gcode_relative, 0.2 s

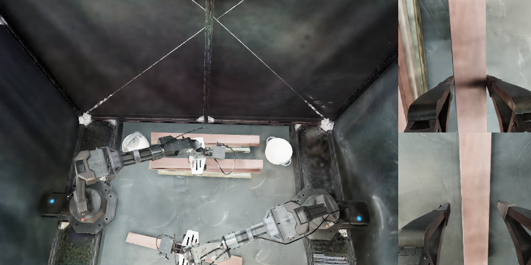R -162 71 41, 4 26 -96, 98 -19 -1, 62. L 183 6 105, 1 -27 -96, -100 0 -1, 41. Camera -190 11 1251, 41 1 -91, 3 -100 0

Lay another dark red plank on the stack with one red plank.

T1 G91 G1 X0.0 Y-0.6 Z-5.8 A0.0 B0.0 C0.0 S62.8
T2 G91 G1 X0.2 Y0.2 Z-4.1 A0.0 B0.0 C0.0 S28.2
